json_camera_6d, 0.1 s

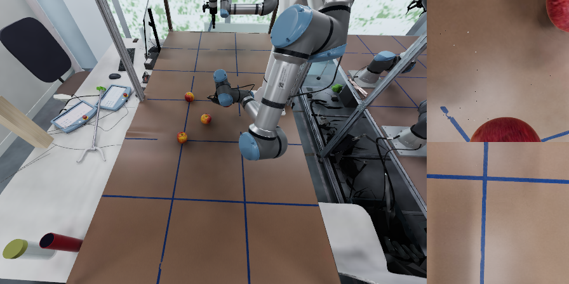R 5 -1136 1773, 4 54 84, 0 -84 54, 88. L 93 -285 1291, 18 26 95, -88 -38 28, 73. Camera 1006, 0 -58 -82
{"right": {"position": [0.005, -1.136, 1.773], "rotation": [-0.999, 0.018, 0.030, 0.001, -0.844, 0.537], "gripper": 0.088}, "left": {"position": [0.093, -0.285, 1.291], "rotation": [-0.434, 0.886, -0.164, -0.882, -0.381, 0.276], "gripper": 0.073}}

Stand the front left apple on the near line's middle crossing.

{"right": {"position": [0.005, -1.136, 1.773], "rotation": [-0.999, 0.018, 0.030, 0.001, -0.844, 0.537], "gripper": 0.088}, "left": {"position": [0.169, -0.349, 1.348], "rotation": [-0.434, 0.886, -0.161, -0.883, -0.382, 0.274], "gripper": 0.033}}
